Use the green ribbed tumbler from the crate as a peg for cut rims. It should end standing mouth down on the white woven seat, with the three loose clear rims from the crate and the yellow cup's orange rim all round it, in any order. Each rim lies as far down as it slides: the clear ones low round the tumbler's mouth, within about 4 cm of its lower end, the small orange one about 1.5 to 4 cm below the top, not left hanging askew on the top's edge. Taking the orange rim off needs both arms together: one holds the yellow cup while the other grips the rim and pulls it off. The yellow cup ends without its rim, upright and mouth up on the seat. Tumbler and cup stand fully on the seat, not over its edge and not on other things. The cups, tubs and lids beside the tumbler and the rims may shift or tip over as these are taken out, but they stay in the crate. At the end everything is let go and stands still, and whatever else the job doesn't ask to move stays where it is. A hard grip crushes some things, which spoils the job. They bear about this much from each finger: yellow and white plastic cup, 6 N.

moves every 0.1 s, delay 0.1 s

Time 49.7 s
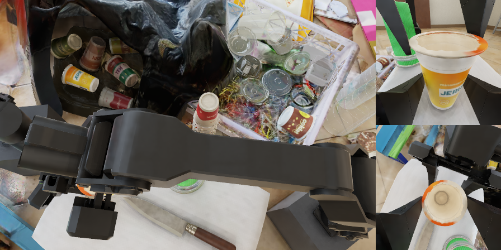C568 R466624272456589504509500600066 L465637274584527453451503413054

R500486499
R500486500
R501492501
R500497500
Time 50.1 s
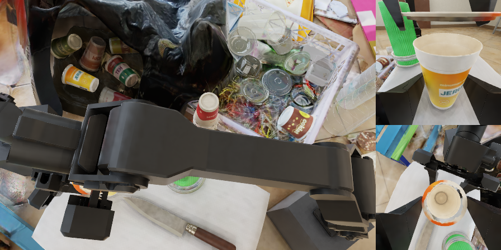C568 R466619272455589504509500600066 L465637274584527453451503413054

hold
hold
hold
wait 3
R510492501 L499500500500500500532
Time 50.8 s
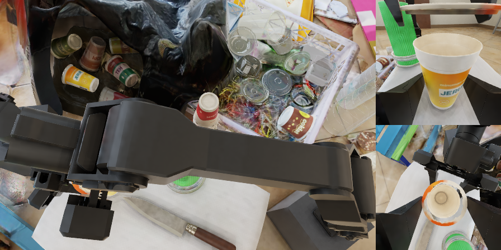C568 R466619272455589504509500600066 L465637274584527453451503413054

R520482504 L499500500500500500532
R533477507500501501500 L499499500500500500520
R541480509500502500500
R543490509500504500500 L492499504
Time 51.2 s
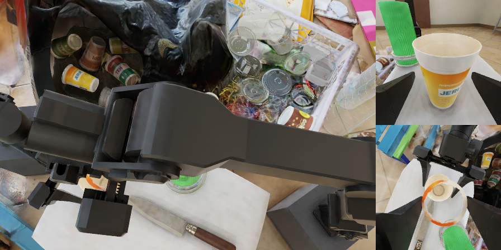C568 R475612274455589505510500599066 L465637274584527453451503413087

R541496509500505500500 L486497509
R540502510500506500500 L478497513
R540502509500506500500 L473495515501500501500
R538502509500506500500 L473491513502501503500
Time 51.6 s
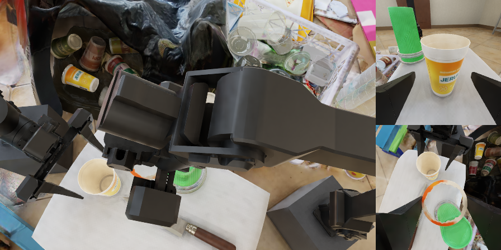C568 R491609277455589507516500599066 L458635278584527454451503413086

R536504508500506499500 L476488512502500504500
R523507505500504500500 L481488510502500503500
R512510503 L486490508501500503500
R504507501 L493494504
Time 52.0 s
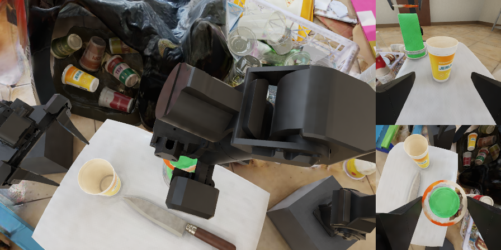C568 R503611279456589510523500597066 L449630282583531454451503413086

R502503502 L498497501
hold
hold
hold
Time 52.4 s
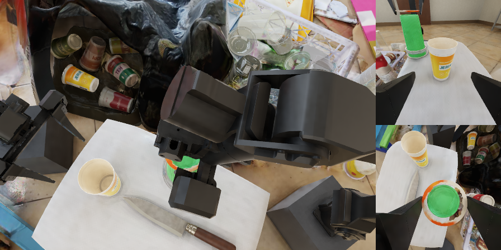C568 R504612280456589511523500597066 L448629283583532454451503413086

hold
R499501500
R499504499
R499504499
R499505500
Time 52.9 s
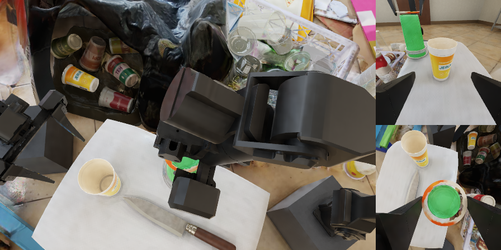C568 R504613279455589510523500597066 L448629283583532454451503413086

R500504500
R500504500
R500504500
R500504500
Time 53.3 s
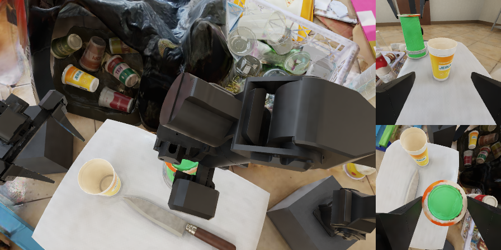C568 R503615279455589510523500597066 L448629283583532454451503413086

R500504501
R500505500
R500504500
R500504500
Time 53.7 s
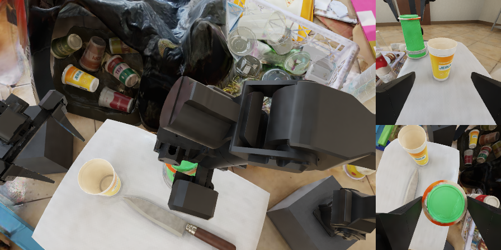C568 R503617279456589510523500597066 L448629283583532454451503413086

R501505500
R500505500
R500504500
R500505500
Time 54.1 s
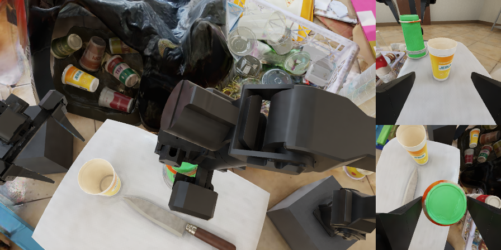C568 R503618279455589510523500597066 L448629283583532454451502413086

R500505501
R500505500
R500505500
R500505500
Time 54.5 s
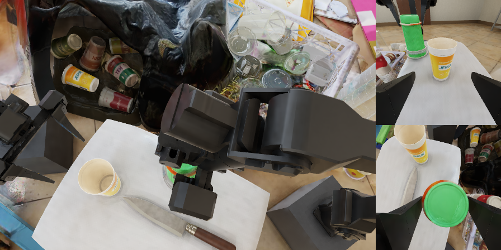C568 R503620279455589510523500597066 L448629283583532454451502413086

R500504501
R500504501
R500503500
R500502500
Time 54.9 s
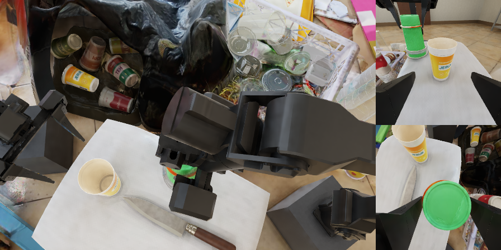C568 R503622279455589510523500597066 L448629283583532454451502413086

hold
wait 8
R500501500500500500506
R500501501500500500506
R500500500500500500518
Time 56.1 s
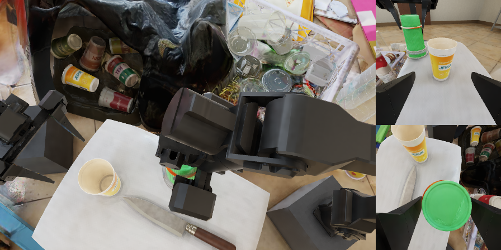C568 R503622279455589510523500597069 L448629283583532454451502413086

R501500500500500500515
R504485499500500500507
R509471497
R518462496501500504500
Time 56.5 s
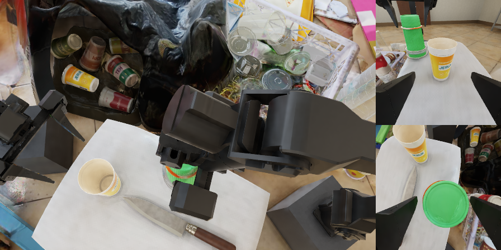C568 R504619279455589510523500597086 L448629283583532454451502413086

R526461494502500508500
R526472494503500510500
R522483494503500509500
R512495496501499505500
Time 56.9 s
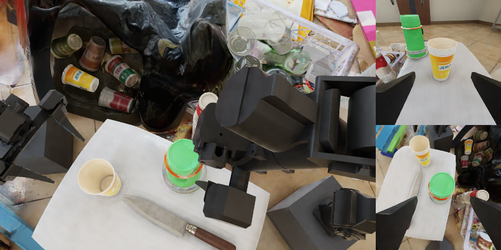C568 R513606277446583513523500597086 L448629283583532454451502413086

R504498499
hold
hold
hold
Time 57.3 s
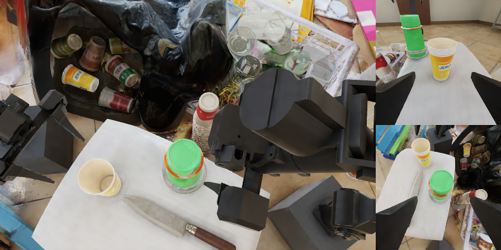C568 R515605277444582513523500597086 L448629283583532454451502413086

hold
hold
hold
hold
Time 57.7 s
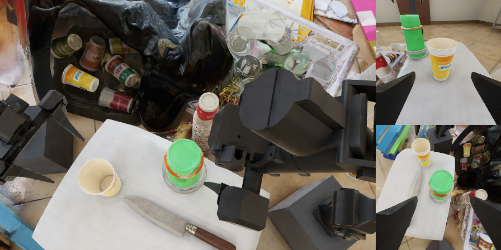C568 R515605277444582513523500597086 L448629283583532454451502413086

hold
hold
hold
hold
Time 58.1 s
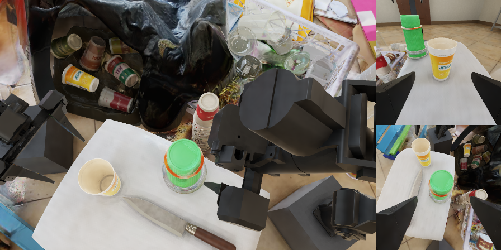C568 R515605277444582513523500597086 L448629283583532454451502413086

hold
hold
hold
hold
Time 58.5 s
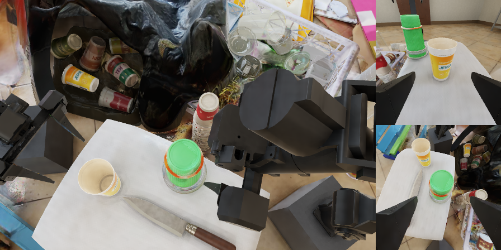C568 R515605277444582513523500597086 L448629283583532454451502413086

done
